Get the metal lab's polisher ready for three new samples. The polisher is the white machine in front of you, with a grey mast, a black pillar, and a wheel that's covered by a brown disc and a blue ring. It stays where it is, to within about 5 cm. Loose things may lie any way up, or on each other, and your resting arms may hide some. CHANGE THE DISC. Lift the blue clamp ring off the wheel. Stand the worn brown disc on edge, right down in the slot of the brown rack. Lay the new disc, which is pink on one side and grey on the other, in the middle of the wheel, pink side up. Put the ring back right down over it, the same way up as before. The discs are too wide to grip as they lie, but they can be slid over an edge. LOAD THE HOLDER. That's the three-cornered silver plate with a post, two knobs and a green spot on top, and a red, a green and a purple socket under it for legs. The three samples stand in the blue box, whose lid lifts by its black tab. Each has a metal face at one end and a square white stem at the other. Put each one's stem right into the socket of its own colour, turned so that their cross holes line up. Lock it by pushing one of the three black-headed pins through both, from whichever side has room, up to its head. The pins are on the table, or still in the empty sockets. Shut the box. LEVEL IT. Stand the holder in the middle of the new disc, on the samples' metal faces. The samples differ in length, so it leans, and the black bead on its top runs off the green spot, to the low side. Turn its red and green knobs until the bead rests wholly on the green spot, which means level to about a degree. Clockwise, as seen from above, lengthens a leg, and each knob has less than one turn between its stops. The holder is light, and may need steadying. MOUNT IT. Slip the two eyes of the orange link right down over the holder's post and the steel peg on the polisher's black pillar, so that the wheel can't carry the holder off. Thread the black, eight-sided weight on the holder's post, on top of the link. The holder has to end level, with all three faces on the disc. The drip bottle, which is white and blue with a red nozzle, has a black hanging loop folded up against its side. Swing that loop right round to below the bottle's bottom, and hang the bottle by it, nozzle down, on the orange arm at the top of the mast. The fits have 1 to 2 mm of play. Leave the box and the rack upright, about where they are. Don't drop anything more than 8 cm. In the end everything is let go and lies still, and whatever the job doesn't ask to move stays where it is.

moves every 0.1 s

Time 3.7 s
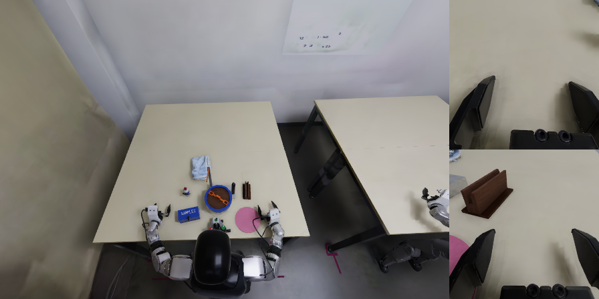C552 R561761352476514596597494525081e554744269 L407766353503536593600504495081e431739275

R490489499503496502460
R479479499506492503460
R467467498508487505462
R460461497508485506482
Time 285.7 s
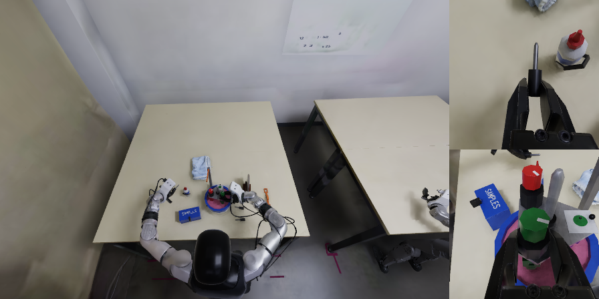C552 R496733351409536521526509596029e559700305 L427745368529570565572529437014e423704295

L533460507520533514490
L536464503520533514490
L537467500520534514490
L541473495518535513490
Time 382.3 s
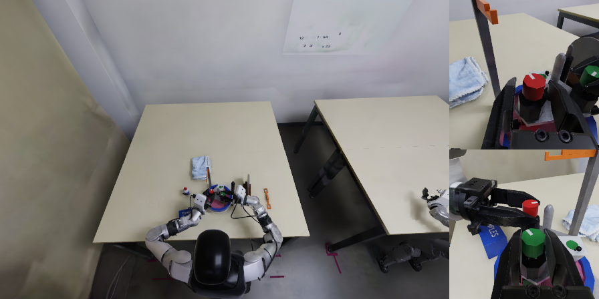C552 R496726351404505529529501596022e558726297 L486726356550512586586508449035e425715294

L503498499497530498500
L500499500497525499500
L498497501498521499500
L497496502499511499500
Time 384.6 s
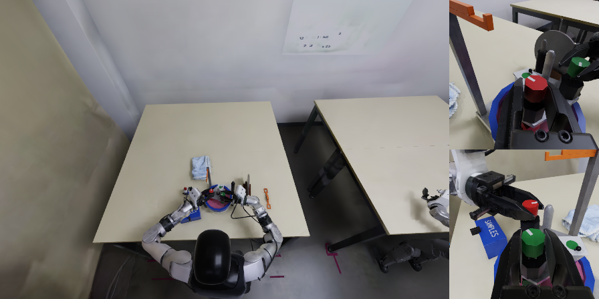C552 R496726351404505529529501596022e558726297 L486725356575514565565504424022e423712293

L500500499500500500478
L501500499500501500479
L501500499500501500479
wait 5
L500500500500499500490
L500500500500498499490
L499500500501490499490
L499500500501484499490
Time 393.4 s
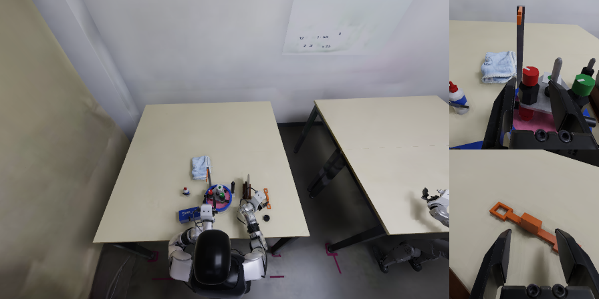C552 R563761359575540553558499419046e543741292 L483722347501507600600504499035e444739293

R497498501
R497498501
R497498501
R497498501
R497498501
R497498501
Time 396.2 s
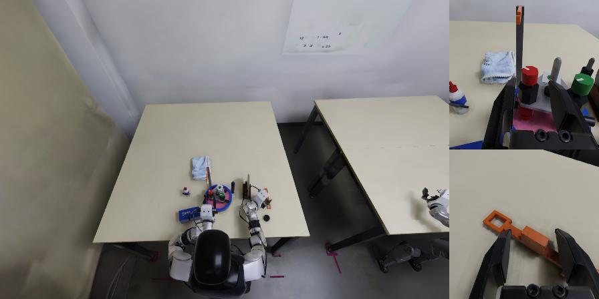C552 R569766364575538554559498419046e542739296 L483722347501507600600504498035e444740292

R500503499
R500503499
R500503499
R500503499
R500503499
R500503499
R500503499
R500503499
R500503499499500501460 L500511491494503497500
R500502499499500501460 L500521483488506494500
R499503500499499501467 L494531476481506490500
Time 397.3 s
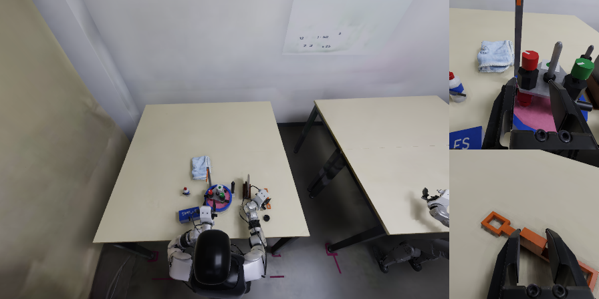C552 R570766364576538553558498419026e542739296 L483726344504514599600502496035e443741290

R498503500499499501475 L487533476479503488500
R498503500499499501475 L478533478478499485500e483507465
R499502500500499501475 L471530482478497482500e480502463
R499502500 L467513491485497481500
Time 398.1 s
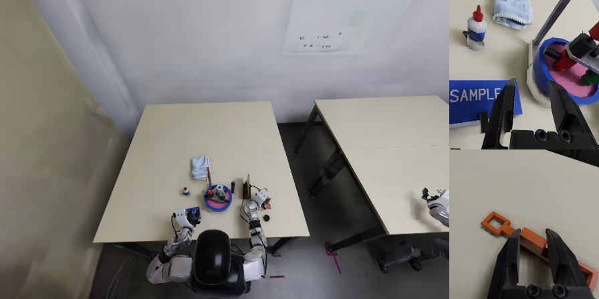C552 R570764364574539554560498420026e545738295 L461735336516537591595468497035e426735264

R522454510501491502490 L452465508517508504500
R525438514503485501490 L444477505513509513500
R516436515504480501490 L439486503510509518500
R506431514506477499490 L442499502505509520500
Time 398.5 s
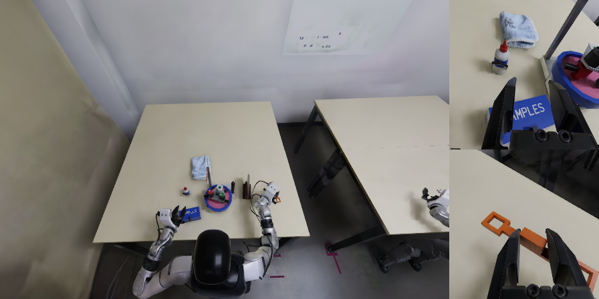C552 R579746367565537566572497431026e556732294 L444731336523529593596481482035e421725252

R500429513506475498490 L448506502501508518500
R489429510506472497490 L463508502499507514500
R483429507506469496490 L473507502499505510500
R470435503505466496490 L484503501500503506500
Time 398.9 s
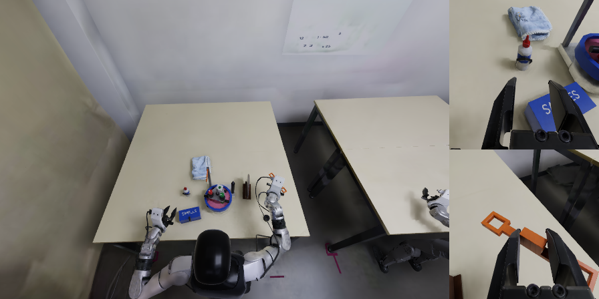C552 R576723371540531586591496459026e566721292 L433734337527534590596495473035e420721251

R463439501504465496490 L489502501500501504500
R452449498502463497490 L493503502500502503500
R448456496501462498490 L493504502499503503500
R442468494500462500490 L494502502
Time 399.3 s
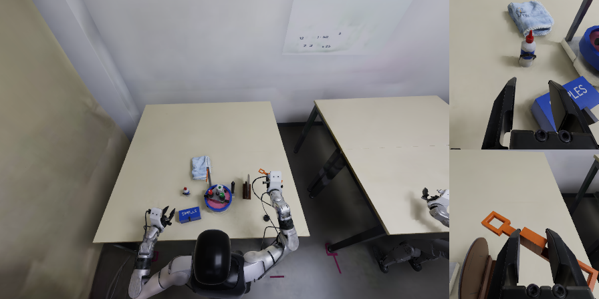C552 R560706371500528596600492502026e570710291 L431736337529536589595497470035e420721251

R440476494498462501490 L495499502
R438486494497462503490 L497497502
R439491494497463503490 L497496502
R439500495497464503490 L497496501
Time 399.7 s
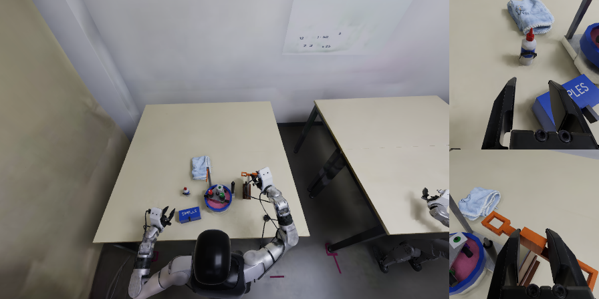C552 R536702369455531583587497549026e568705295 L431737337529536588595497469035e419721252

R437503496497464503490 L497495501
R437508495497465501490 L497495502
R438511495498466499490 L497495501
R441516493499468496490 L497496501
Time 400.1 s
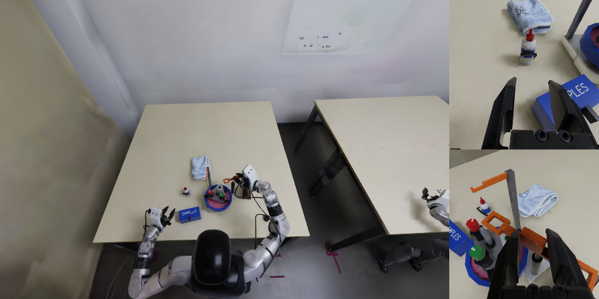C552 R512706366423534553557501582026e561704303 L431737337529536588595498469035e419721252

R444518492500470494490 L497496501
R466518495501481496490 L497496501
R485517499502491498490 L497496501
R499506502 L497496501
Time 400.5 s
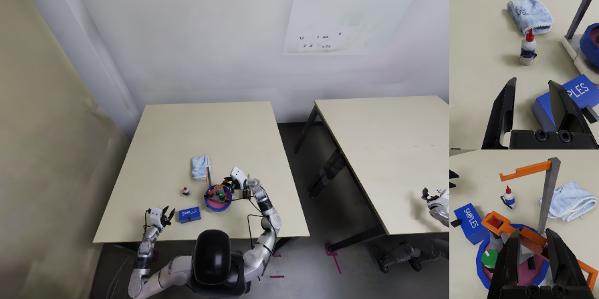C552 R500714364415539535538500593026e554705308 L431737337530536588595498469035e419721252

R499498502 L497496501
R500492502502500502490 L497498501
R501492502
R501491502
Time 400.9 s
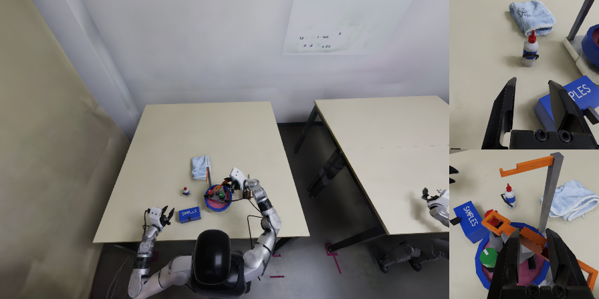C552 R500715363415540534537500593026e554706308 L430736337529536589595499470035e419720252

R501491502503501502490
R501491502503501502490
R500490502503501502490
R501489502503501502490
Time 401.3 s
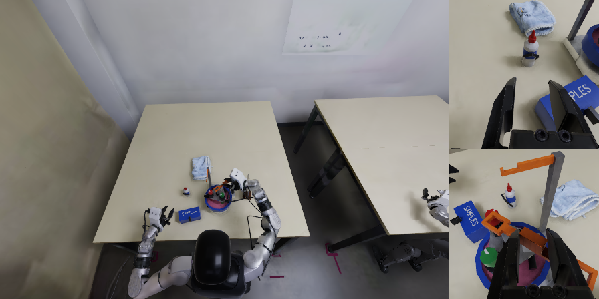C552 R500716363415540534537500593026e554706308 L430736337529536589595499470035e419720252

R501490502503500502490
R500490501503500502490
R501489502503501502490
R501490502502501502490
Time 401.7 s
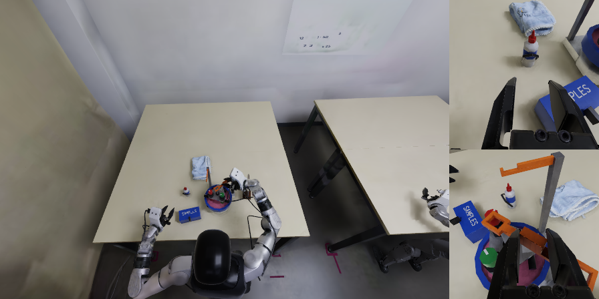C552 R500716363415540534537500593026e554706308 L430736337529536589595499470035e419720252

R501490502
R501490502502500502490
R501490502502501502490
R500490502503501502490
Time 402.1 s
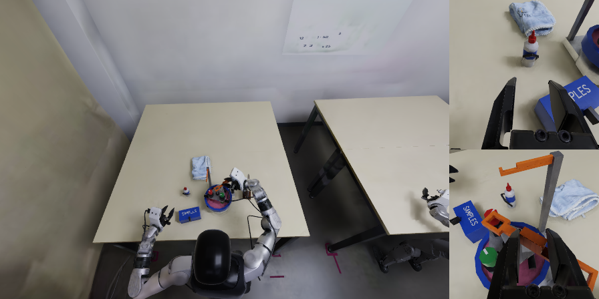C552 R500716363415540534537500593026e554706308 L430736337529536589595499470035e419720252

R500490502503501502490
R500490502503500502490
R501490502502500502490
R501490502502500502490
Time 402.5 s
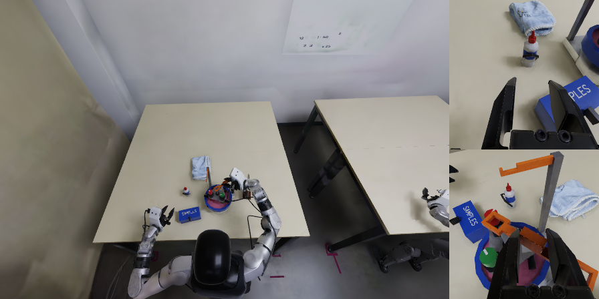C552 R500716364415540534537500593026e554706308 L430736337529536589595499470035e419720252

R501490502502501502490
R500490502503501502490
R500490502503501502490
R500490501503500502490
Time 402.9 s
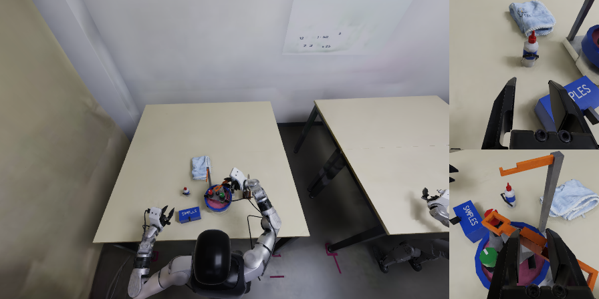C552 R500716363415540534537500593026e554706308 L430736337529536589595499470035e419720252

R500490501503500502490
R500490501502500502490
R501490502503501502490
R501490502502501502490
R500490502503500502490
R501490502502500502490
R501490502503501503490
R501490502502501502490
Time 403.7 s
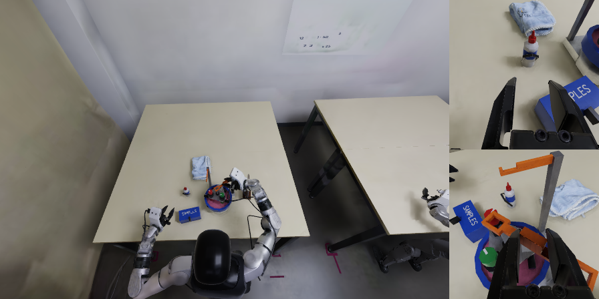C552 R500716363415540534537500593026e554706308 L430736337529536589595499470035e419720252

R500489501503501502490
R500489502503501502490
R500489502503500503490
R501489502502500503490
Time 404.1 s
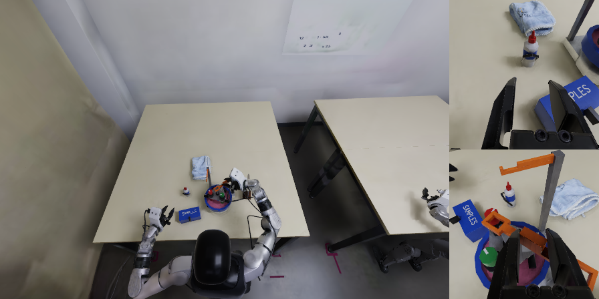C552 R500716363415540534537500593026e554706308 L430736337529536589595499470035e419720252

R501489502503500503490
R501490502502501502490
R500489502503501502490
R500490502502501502490
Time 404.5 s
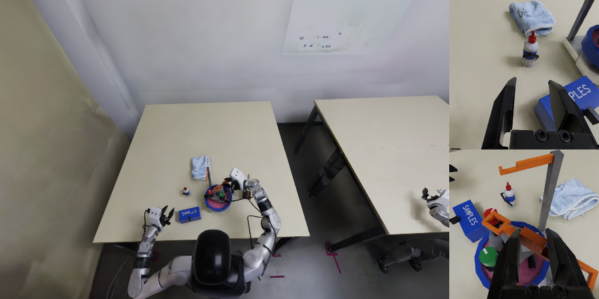C552 R500716363415540534537500593026e554706308 L430736337529536589595499470035e419720252

R500489501503500502490
R500489502503500502490
R500489502503500503490
R501491504504501503490
R502493506504501503490
R502493506504501503490
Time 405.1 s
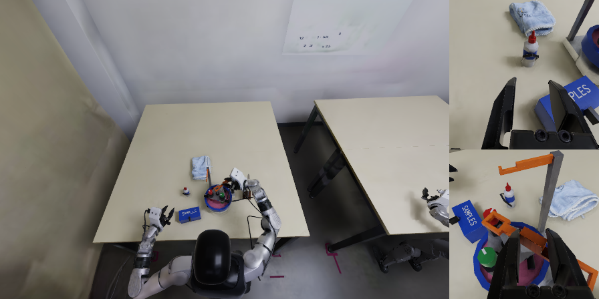C552 R500716364415539534537499593026e554707308 L430736337529536589595499470035e419720252

R502495505503501503490
R501498503502501502490
R501499503502501502490
R501499503503501502490
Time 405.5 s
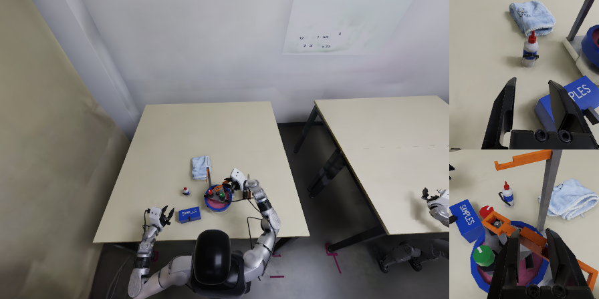C552 R500718364415539535537500593026e554708308 L430736337529536589595499470035e419720252

R500499503503500502490
R500498503503500502490
R500498503503500502490
R502500503502501502490
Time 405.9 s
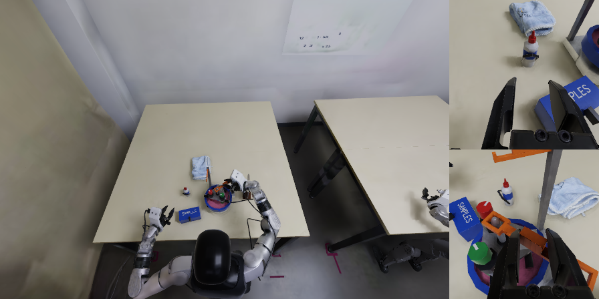C552 R500721365414538534537499593026e554709308 L430736337529536589595499470035e419720252

R501500503502501502490
R501499503502501502490
R501499503503501502490
R501499504503501502490
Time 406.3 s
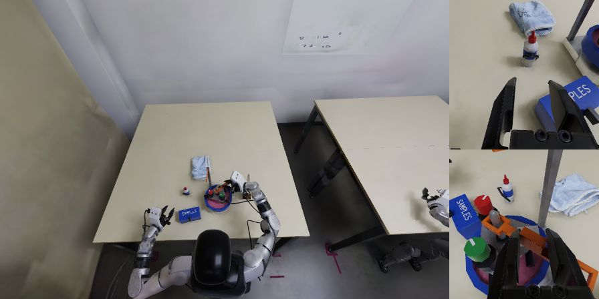C552 R500723364414538534537500593026e554711308 L430736337529536589595499470035e419720252

R501500504503501502490
R500499503503501502490
R501500503
R501499504503501501490
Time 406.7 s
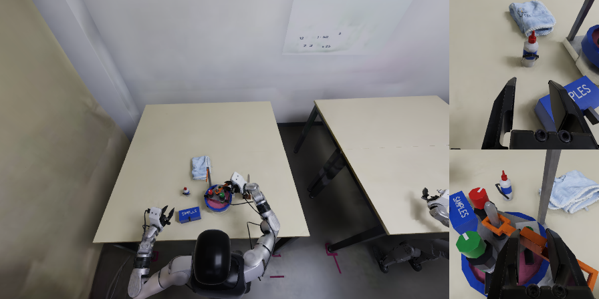C552 R500727365414538535537499593026e554713307 L430736337529536589595499470035e419720252

R500497503503500501490
R501498504
R500499503
R500499503503501501490
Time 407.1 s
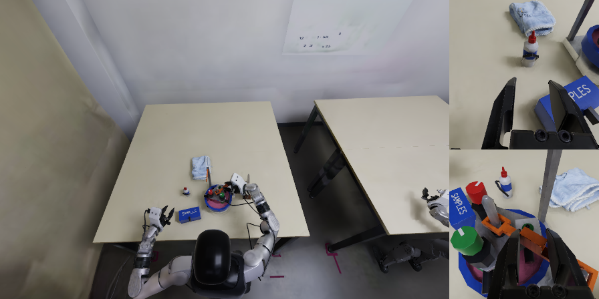C552 R500729365414539534537499593026e554714307 L430736337529536589595499470035e419720252

R500499503503501501490
R500499503503501501490
R500499503503500501490
R500499504503501501490
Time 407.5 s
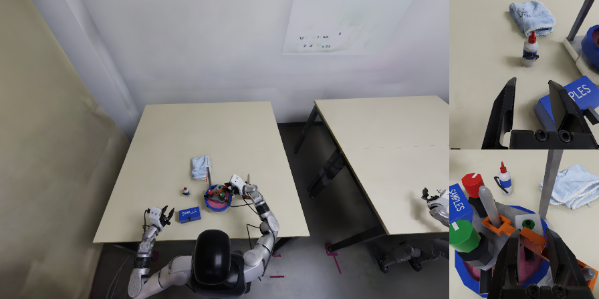C552 R500732365415539534536498593026e554715307 L430736337529536589595499470035e419720252

R501500504503501501490
R500500500500500500490
hold
R501499500
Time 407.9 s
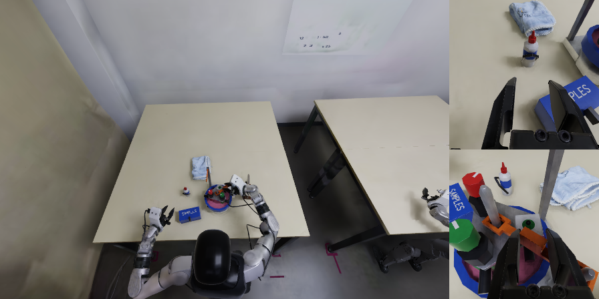C552 R500732365414539534536497593026e553715307 L430736337529536589595499470035e419720252

R501498500
R502497500
R502497500
R502498500
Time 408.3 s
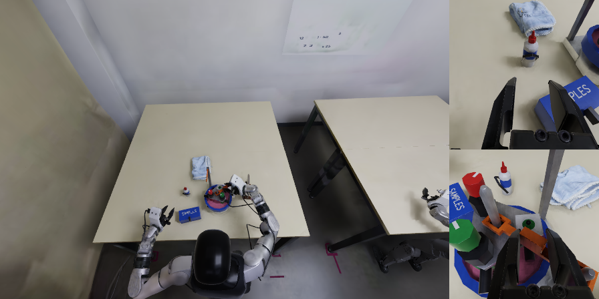C552 R500732364415539534536497593026e554715307 L430736337529536589595499470035e419720252

R502498501
R502497501
R502498501500501501516
R502498501500501501516
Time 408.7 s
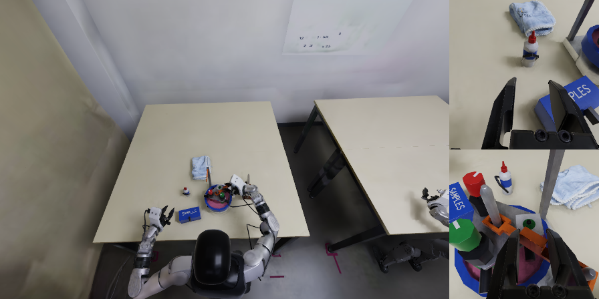C552 R500732364415539534535497593033e554715307 L430736337529536589595499470035e419720252

R502497501501501501514
R502497502
R503497502
R503497502
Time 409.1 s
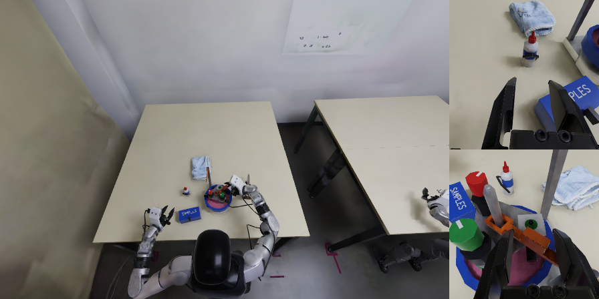C552 R500732364414539533535497594041e554715307 L430736337529536589595499470035e419720252

R503497502
R503497502
R503497503
R505493501
R508488500
R519473492500506501500
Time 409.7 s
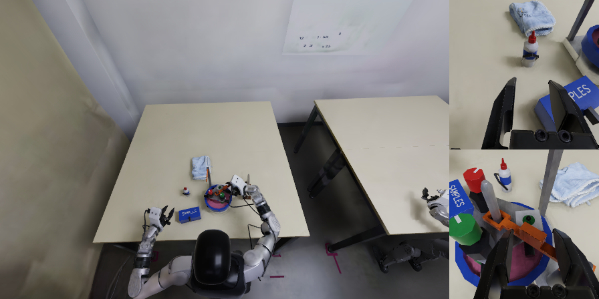C552 R503731364416541535537497593041e556714305 L430736337529536589595499470035e419720252

R527459486500510503500
R538461477500518502500
R542472471499524500500
R548489468496529497500
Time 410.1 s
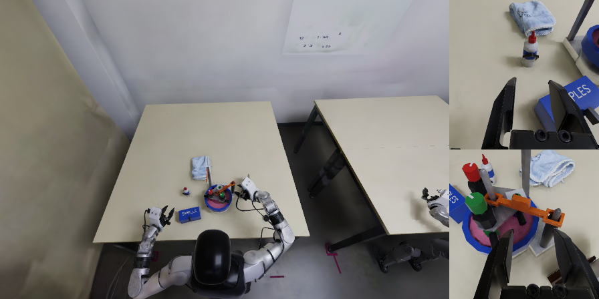C552 R517725358426545550556498583041e567710296 L430736337529536589595499470035e419720252

R547497469495529496500
R548511472492529496500
R548519475491529496500
R545527478489528496500
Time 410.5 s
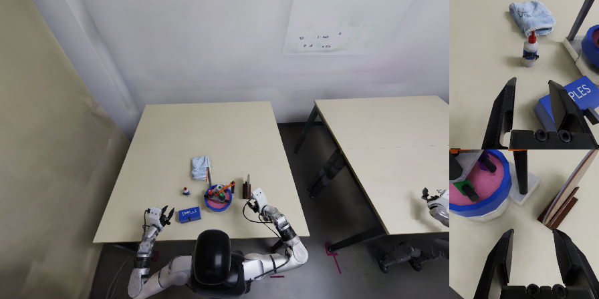C552 R538736345457562565584502554041e575706278 L430736337529536589595499470035e419720252

R544529480489527496500
R542532480488525497500
R542536478487525496500
R537533480488522496500
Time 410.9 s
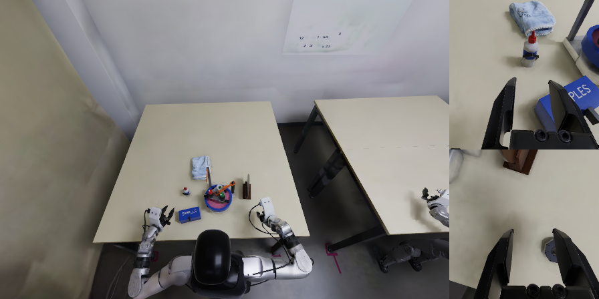C552 R553751334480577560596504526041e576706269 L430736337529536589595499470035e419720252

R534530482489519496500
R526522487492514498500
R519517489493511498500e499510495
R512509493496507499500e499510497
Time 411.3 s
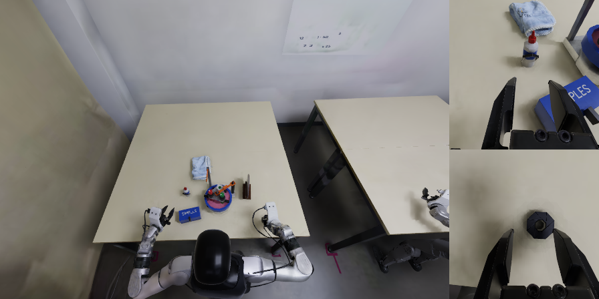C552 R560760329491584553599503511041e576708267 L430736337529536589595499470035e419720252

R508504496498505499500
R509500499500504498500
R509502498499504499500
R507501499499503499500
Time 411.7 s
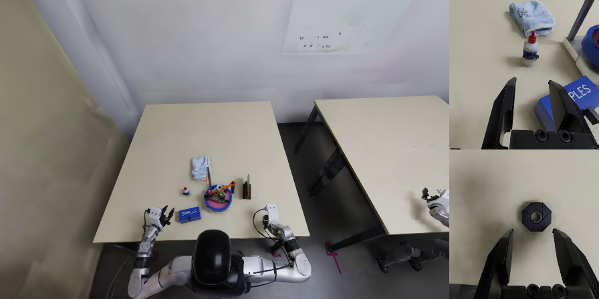C552 R561762327494586551600502508041e576710266 L430736337529536589595499470035e419720252

R506499501
R504498502
R504498502
R504498502
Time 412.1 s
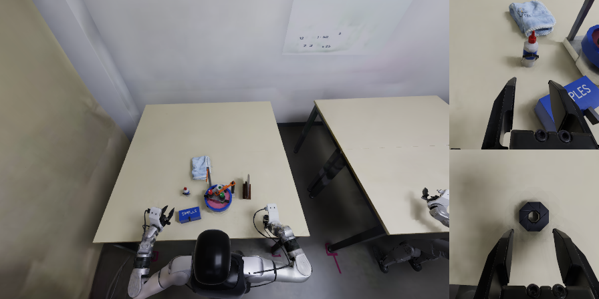C552 R562762327495586551600502508041e576710267 L430736337529536589595499470035e419720252

R504498502
R503497502
R503498502
R503497502
R503497502
R503497501
R503497502
R503497502
R503496503
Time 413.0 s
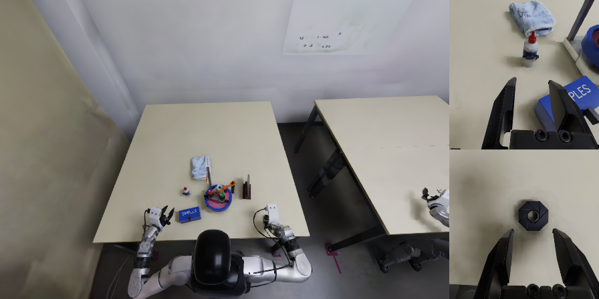C552 R562762327495586550600502507041e576710267 L430736337529536589595499470035e419720252

R503497502
R503497502
R503497502
R503497502
R503497502
R503497502
R502497502
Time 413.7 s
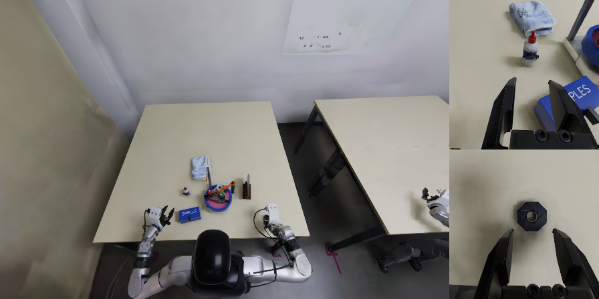C552 R563762327495586551600502507041e576710266 L430736337529536589595499470035e419720252

R501498501
hold
hold
R501500501501500500513
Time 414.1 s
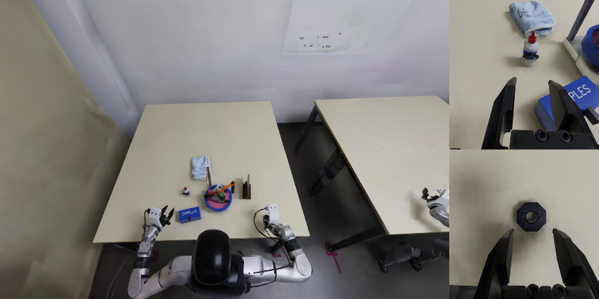C552 R563762327495586551600502506044e576710267 L430736337529536589595499470035e419720252

R501500501501500500513
R500505505501500500508
R500509508
R500513508
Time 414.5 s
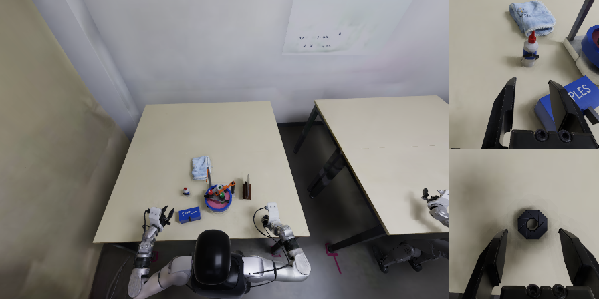C552 R562763330495585553600502506054e576711268 L430736337529536589595499470035e419720252

R501511503
R501510501
R501509501
R500509503
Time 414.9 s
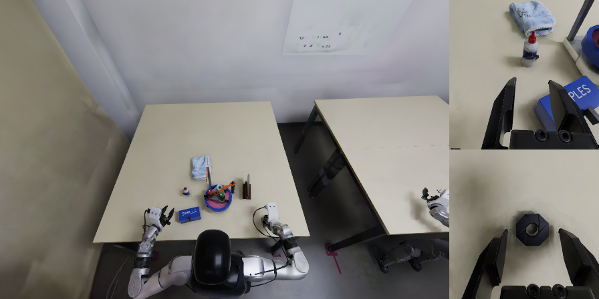C552 R562765331495585552600502506054e575714269 L430736337529536589595499470035e419720252

R501509504
R501510503
R501508502
R500505500
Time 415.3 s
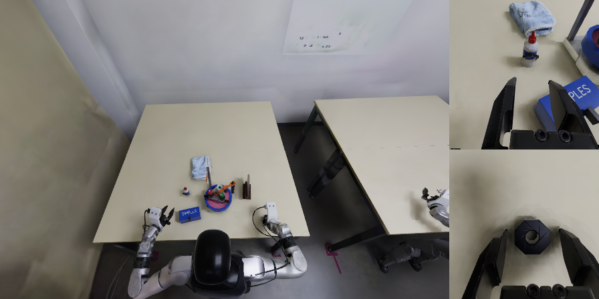C552 R562768332495585552600502506054e575716270 L430736337529536589595499470035e419720252

R500502500
R500502499
R500502499
R500502499
R500502499
R500502499
R500502499
R500502499
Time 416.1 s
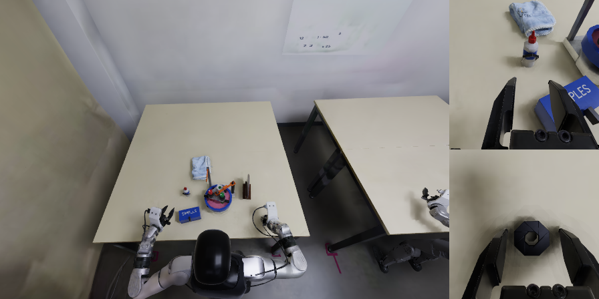C552 R562768332495585552600502506054e575716271 L430736337529536589595499470035e419720252

R500502499
R500502498
R499502498
R499501499499500500460
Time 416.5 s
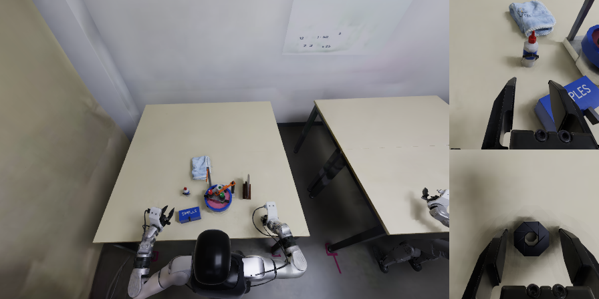C552 R563768333496585552600501506048e575716271 L430736337529536589595499470035e419720252

R499502499499500500460
R498502498499500500460
R499501498499500500467
R498501498499500501467
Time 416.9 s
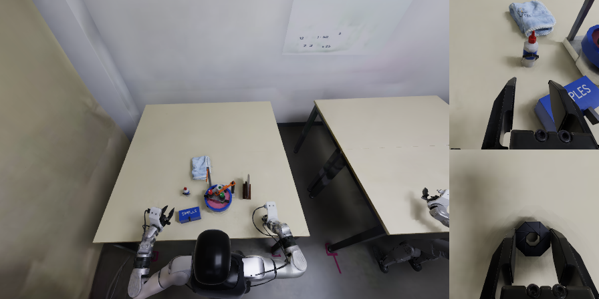C552 R563768333496585552600501506034e575716271 L430736337529536589595499470035e419720252

R498502498499500501467
R498501498
R498501498
R498501498
R498502498
R498501498
R498501498
R498497498
R498492498
R484479502500493501490
R470465510503486502490
R459451519508481502490
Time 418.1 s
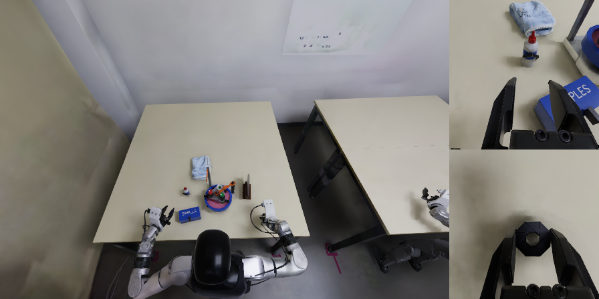C552 R559763333492586551599501513034e575714273 L430736337529536589595499470035e419720252

R458448520509480502490
R459446521511482503490
R461447521511484504490
R463446522513487506490
